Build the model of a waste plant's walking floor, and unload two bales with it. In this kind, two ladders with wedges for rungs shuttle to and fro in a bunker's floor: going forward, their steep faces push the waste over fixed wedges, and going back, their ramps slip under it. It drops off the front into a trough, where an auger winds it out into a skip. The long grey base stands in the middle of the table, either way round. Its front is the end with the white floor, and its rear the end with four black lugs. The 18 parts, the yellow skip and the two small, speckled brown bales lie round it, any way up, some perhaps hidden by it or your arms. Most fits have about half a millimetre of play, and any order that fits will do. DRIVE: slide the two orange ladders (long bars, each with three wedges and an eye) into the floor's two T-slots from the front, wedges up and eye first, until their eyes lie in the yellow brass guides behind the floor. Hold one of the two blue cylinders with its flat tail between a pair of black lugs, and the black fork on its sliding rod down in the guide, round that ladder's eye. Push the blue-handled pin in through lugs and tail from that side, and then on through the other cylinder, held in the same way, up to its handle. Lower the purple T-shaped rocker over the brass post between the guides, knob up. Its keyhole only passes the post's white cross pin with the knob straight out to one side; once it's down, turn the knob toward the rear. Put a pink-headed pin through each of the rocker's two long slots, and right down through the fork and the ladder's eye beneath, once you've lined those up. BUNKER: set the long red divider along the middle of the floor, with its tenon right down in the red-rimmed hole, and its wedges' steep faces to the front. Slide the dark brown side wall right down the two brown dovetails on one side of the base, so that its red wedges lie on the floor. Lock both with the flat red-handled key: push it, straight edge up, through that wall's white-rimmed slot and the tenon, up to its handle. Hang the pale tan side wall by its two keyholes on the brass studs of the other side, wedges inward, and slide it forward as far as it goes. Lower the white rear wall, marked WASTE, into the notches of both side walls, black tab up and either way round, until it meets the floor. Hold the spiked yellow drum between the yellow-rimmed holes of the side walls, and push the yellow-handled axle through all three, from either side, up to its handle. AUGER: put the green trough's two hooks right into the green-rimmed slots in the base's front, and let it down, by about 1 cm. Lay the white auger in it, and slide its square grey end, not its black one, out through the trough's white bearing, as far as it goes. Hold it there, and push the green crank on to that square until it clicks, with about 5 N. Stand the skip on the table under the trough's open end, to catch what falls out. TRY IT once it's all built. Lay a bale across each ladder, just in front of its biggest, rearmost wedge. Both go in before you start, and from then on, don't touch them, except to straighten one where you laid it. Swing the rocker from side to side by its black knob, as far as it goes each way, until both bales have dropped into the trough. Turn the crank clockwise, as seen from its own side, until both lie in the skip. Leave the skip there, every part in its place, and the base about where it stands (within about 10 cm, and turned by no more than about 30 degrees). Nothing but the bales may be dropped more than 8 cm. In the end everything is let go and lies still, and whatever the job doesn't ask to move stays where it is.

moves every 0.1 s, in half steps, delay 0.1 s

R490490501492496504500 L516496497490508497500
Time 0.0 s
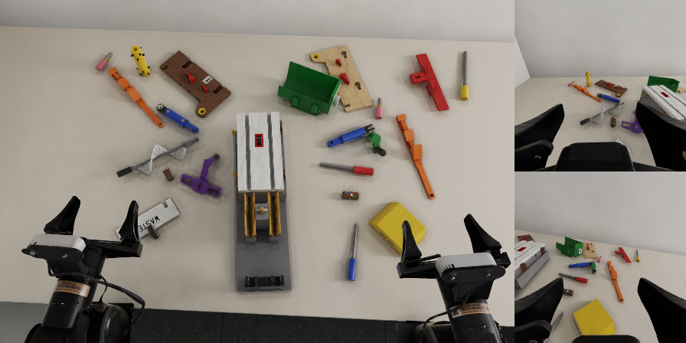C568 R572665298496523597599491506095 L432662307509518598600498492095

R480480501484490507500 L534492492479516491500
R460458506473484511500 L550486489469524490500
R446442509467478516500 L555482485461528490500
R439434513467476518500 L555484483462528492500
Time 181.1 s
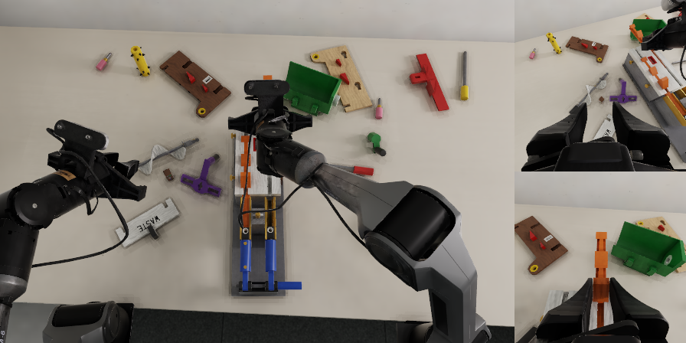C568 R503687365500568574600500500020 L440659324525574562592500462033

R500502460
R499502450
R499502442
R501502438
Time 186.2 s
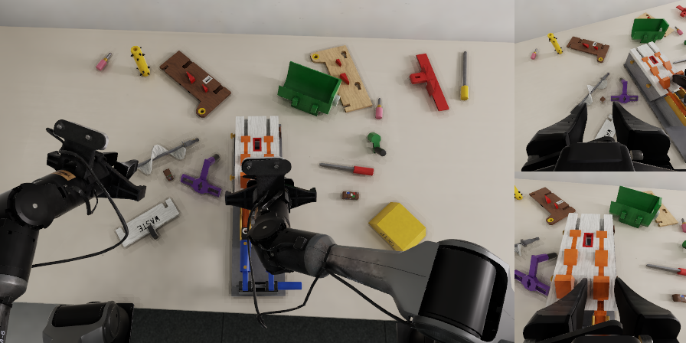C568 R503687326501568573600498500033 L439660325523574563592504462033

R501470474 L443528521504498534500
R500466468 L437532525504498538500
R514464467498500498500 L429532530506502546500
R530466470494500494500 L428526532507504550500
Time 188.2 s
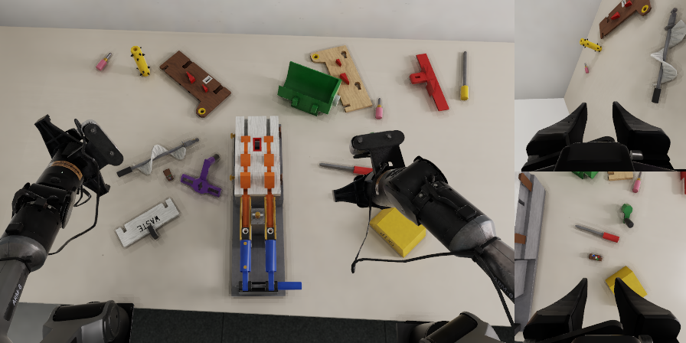C568 R551677315501594533599495512033 L417670341488560579541575448033

R544450494530470528500 L545532510499546522500
R534444502539474520500 L552534503499548518500
R520460505531482510500 L542526500494536508500
R518460507534484506500 L548530493492538504500
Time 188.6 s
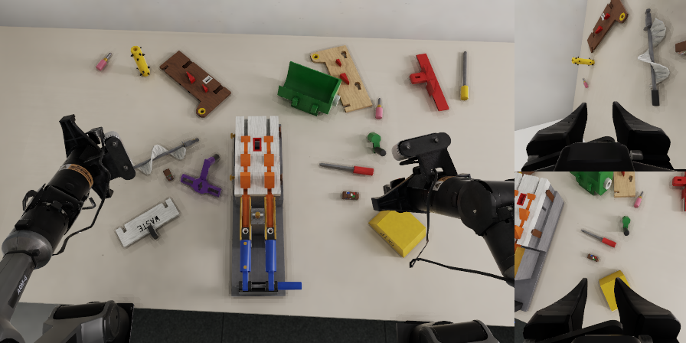C568 R559669314481588543596507527033 L424674342499558581518580443033

R524454509538488504500 L551540485488540505500
R529444510546488500500 L561548479488546507500
R517458509536492500500 L564554469486546505500
R508478506522496499500 L566556464484546505500
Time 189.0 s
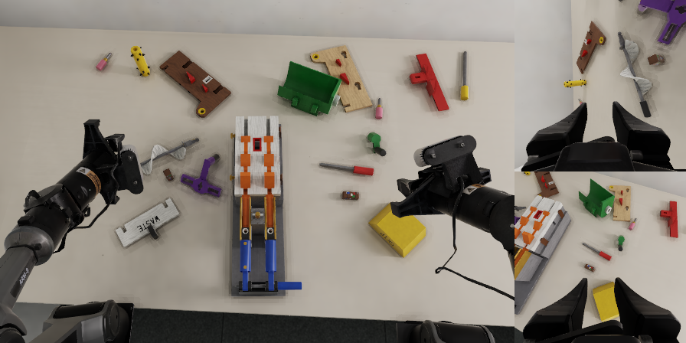C568 R563662315476578557593503536033 L432679340515562577501578437033

R504494504510500499500 L566558456482548503500
R502498502 L564558453480548503500
R502498502 L546544462484536503500
L540540464486530501500
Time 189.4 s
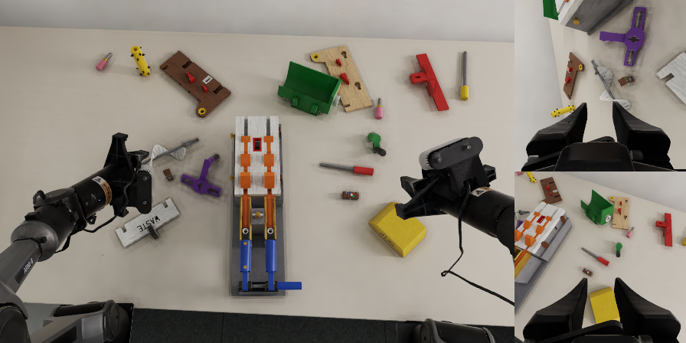C568 R563661315475576561593501538033 L442687334532568566483572433033

L536538466486526499500
L536538466486526499500
L532532470488524501500
L527530481490518503500
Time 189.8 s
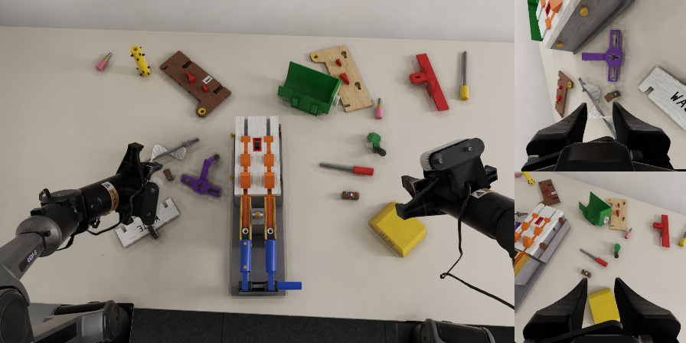C568 R564660315476574562593500537033 L447692330540572557474568432033

L523528487492514502500
L518526493494510500500
L514524497496506500500
L514522499496506500500
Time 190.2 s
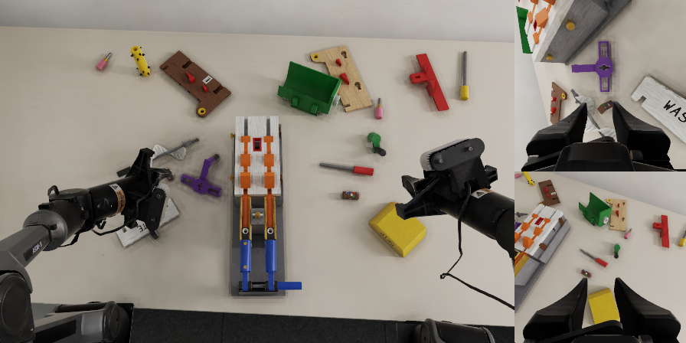C568 R564660315476574562593500536033 L450695328543574551469566432033

L516520497496506500500
L514520497496506500500
L508514500
L504510500
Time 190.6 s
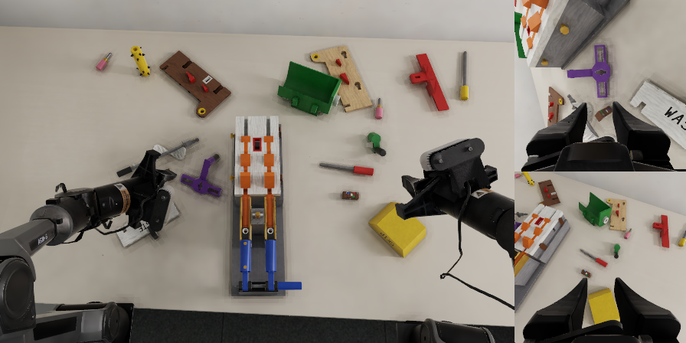C568 R564660315476574562593500536033 L452698328545575549466565432033

L504506500
L504504500
L504504500
L504504498
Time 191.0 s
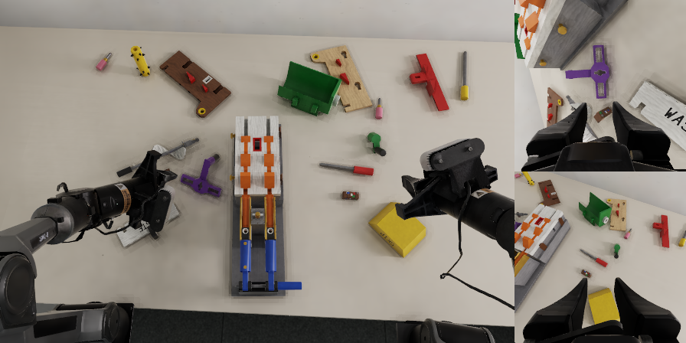C568 R564660315476574562593500536033 L452698328545575549466565432033

hold
hold
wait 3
L503514514498502494500
L507524524493506488500
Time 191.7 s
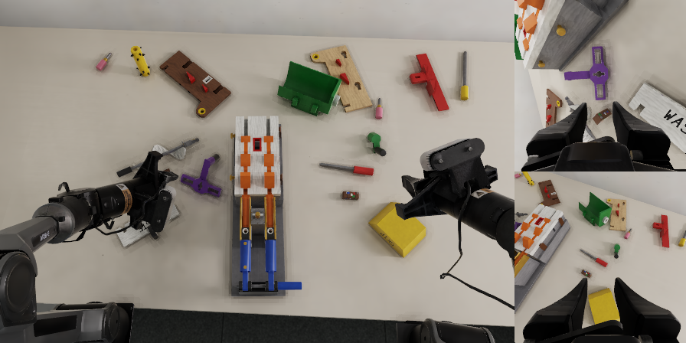C568 R564660315476574562593500536033 L453699327545575548466564431033

L507520524495506490500
L507516524497504490500
L507516520500502492500
L503512516
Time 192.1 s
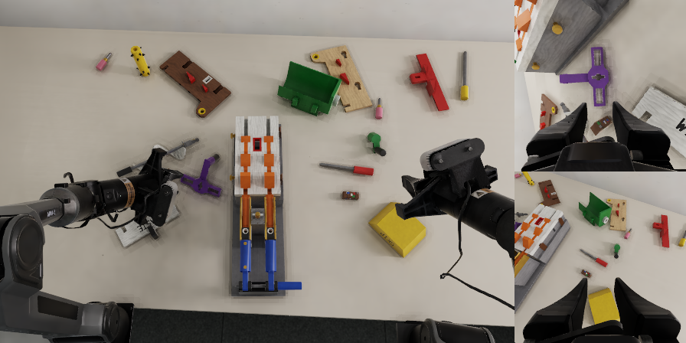C568 R564660315476574562593500536033 L454703330551575543467563430033

L505510516
L505508516
L507510516502500500500
L509510514
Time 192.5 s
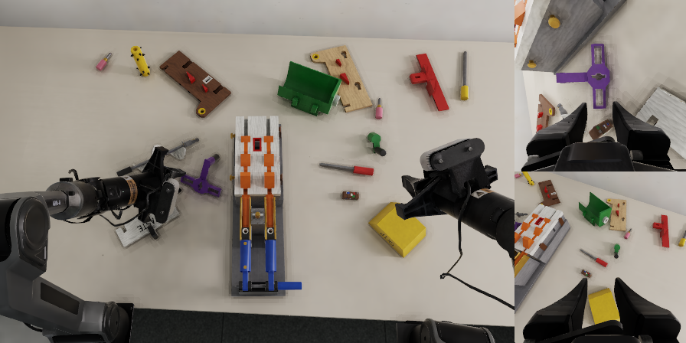C568 R564660315476574562593500536033 L455706332552574543468563429033

L509510512
L509510512502502502500
L507506510
L502502508
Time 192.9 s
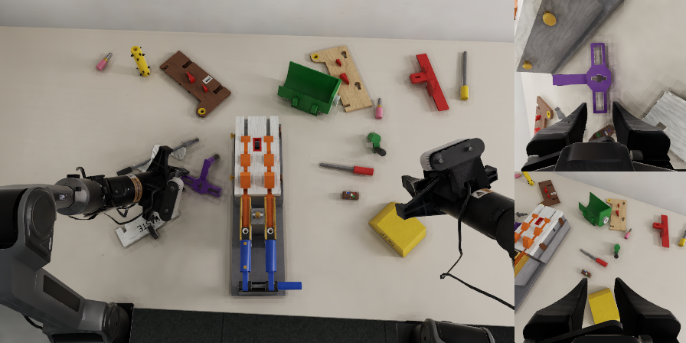C568 R564660315476574562593500536033 L457708333552574543468564430033

L500500506
L498500504
hold
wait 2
L498500502500500500475
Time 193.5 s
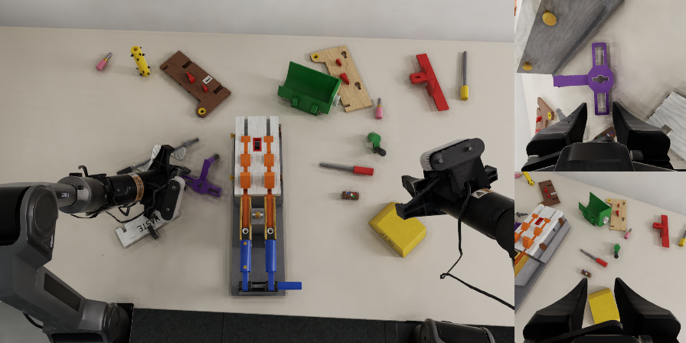C568 R564660315476574562593500536033 L457708334552574543467564430033

L498500500500500500475
L498500500500500500487
L498500500500500500490
L498500500500500500490
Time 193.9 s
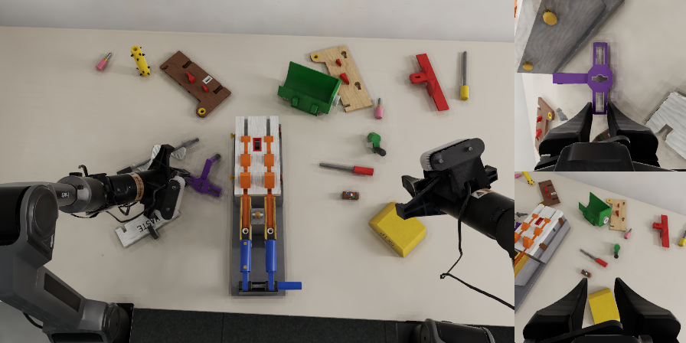C568 R564660315476574562593500536033 L457708334552573543467564430018

L500500500500500500490
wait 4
L498484500
L498466502502502502490
L496452504502498502490
L495444510504494502490
L485442527504478498490
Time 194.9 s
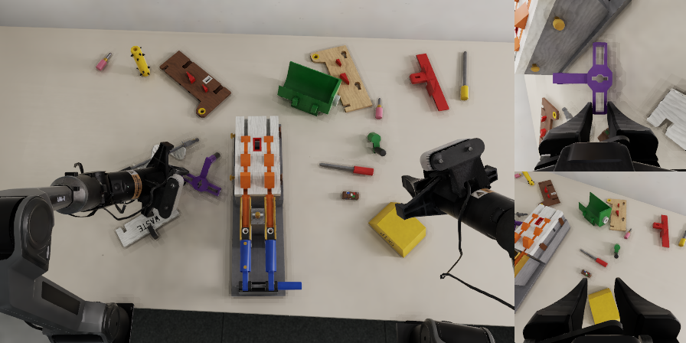C568 R564660315476574562593500536033 L457704334552574543466564431018

L476442543506466496490
L471446554506456492490
L469448556505450490490
L469450554503448486490
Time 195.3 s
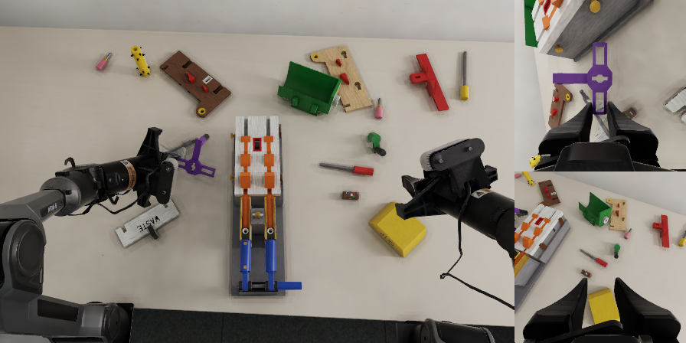C568 R564660315476574562593500536033 L453697341545572552479566427018

L469450552503448484490
L466452548503448482490
L468454544503448480490
L468456538503450478490
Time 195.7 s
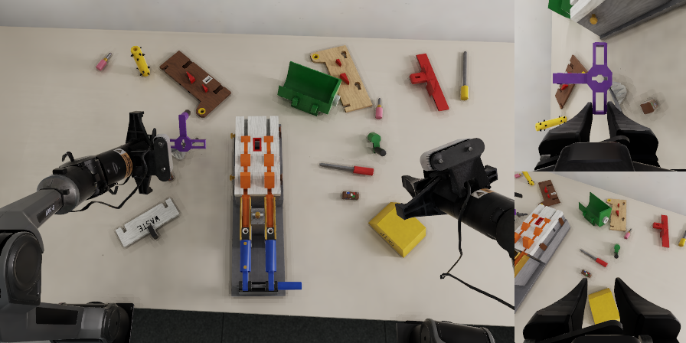C568 R564660315476574562593500536033 L448691348534570563504566425018

L468456536503450478490
L470458532501452476490
L469460528501452474490
L471462524501452474490
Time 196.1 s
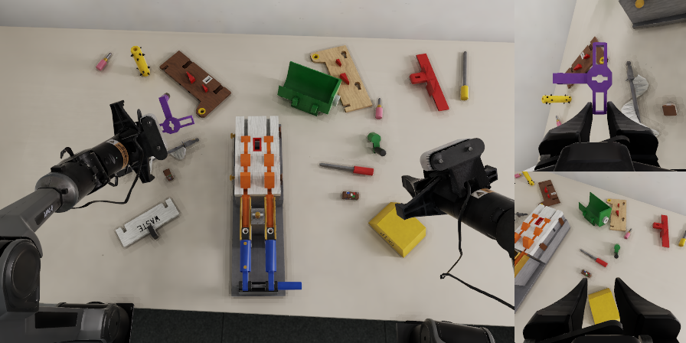C568 R564660315476574562593500536033 L442687354523567570530564429018

L473464521499452472490
L475466517499452472490
L477466515498454470490
L479468511498456470490
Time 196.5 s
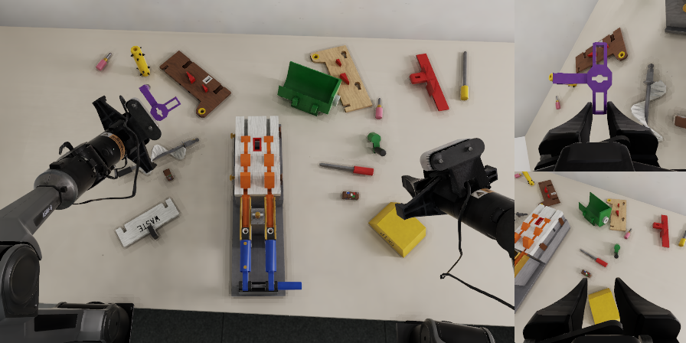C568 R564660315476574562593500536033 L437684357513567573555557439018

L480470509498456468490
L484472505496456468490
L486474503496456466490
L490476501496458466490
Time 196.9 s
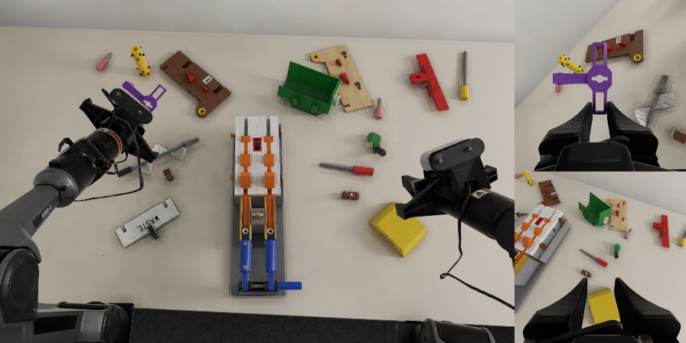C568 R564660315476574562593500536033 L434682358505568573575546453018

L492478500494458464490
L496480498494460464490
L500482496494464464490
L506482494494466464490
